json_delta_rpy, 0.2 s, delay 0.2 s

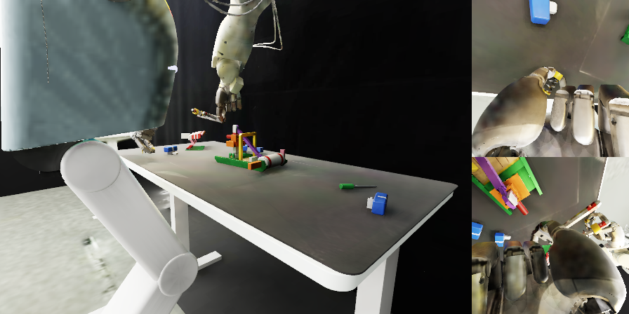R 444 96 157, -19 1 -98, -88 -45 17, 12, tips -33 -86 197, -30 -102 197, -18 -75 101, 2 -78 93, 20 -85 82. L 232 276 40, 60 -22 -77, -34 -94 1, 17, tips -43 87 193, -43 113 194, -21 77 100, 0 79 94, 18 86 83. Camera -139 -683 200, 63 75 -19, 77 -64 0

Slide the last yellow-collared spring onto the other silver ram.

{"right": {"position": {"x": 0.2, "y": 0.2, "z": 3.8}, "rotation": {"roll": 2.4, "pitch": 2.3, "yaw": -0.7}, "grip": 0.00}, "left": {"position": {"x": 2.6, "y": -1.4, "z": 6.9}, "rotation": {"roll": -0.1, "pitch": 0.1, "yaw": -1.6}, "grip": 0.00}}
